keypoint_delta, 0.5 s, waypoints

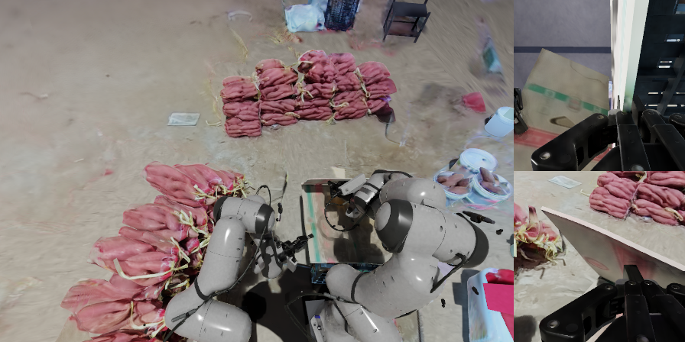R 354 981 683, -45 42 78, 85 -7 53, 0. L 266 1195 491, 90 -5 43, 4 100 3, 9. Camera 1508, -1 79 62, 100 1 0

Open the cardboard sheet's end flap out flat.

R528483656514510503508512496 L495500488500495498501512499
